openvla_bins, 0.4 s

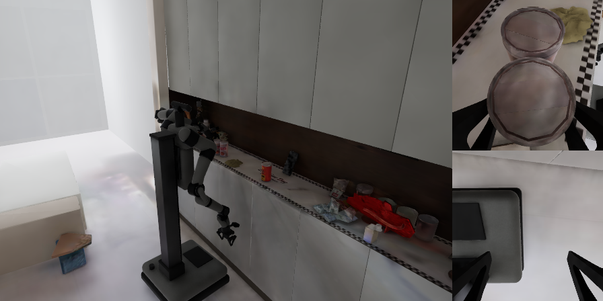R 5 621 2024, 6 92 39, 67 25 -70, 89. L -73 -52 2371, 63 76 -19, -57 28 -77, 64. Base. Camera 849, 0 -94 -34

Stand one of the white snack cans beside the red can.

128 128 128 128 128 128 253 121 107 120 123 124 133 65 128 128 128
